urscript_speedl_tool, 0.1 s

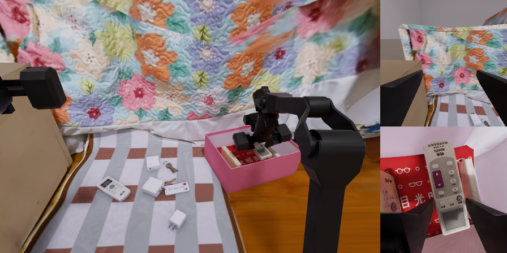R 250 482 590, 10 93 35, 98 -15 13, 47. L -303 124 359, -12 -4 99, 99 1 12, 86. Camera 569, 0 55 84, 100 0 0

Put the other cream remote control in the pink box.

speedl(in_tool([-0.005, -0.009, 0.003, -0.01, 0.01, -0.03]), a=5) # right
rq_move(249) # right
speedl(in_tool([0.000, 0.000, 0.000, 0.00, 0.00, 0.00]), a=5) # left
rq_move(0) # left
